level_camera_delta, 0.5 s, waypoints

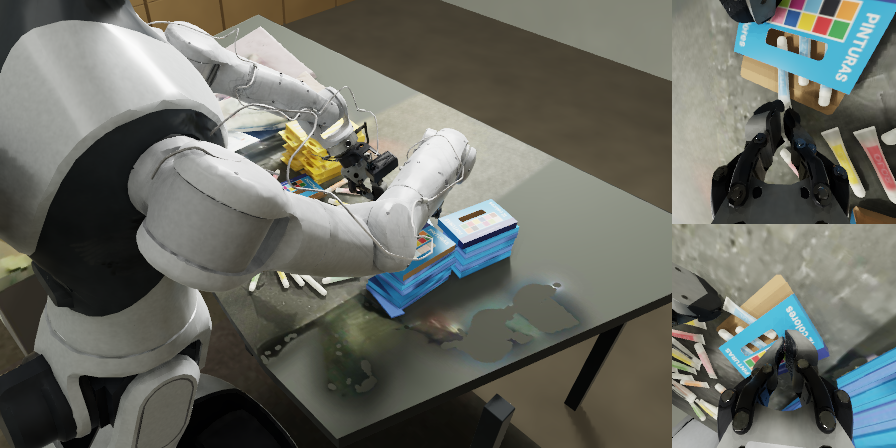R 175 816 927, -9 92 37, 92 23 -33, 0. L 101 826 1002, 55 79 -28, -76 32 -57, 0. Camera 844, 0 67 74, 100 0 0

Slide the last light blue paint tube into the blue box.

R500500500500500500500 L514502480500500500500
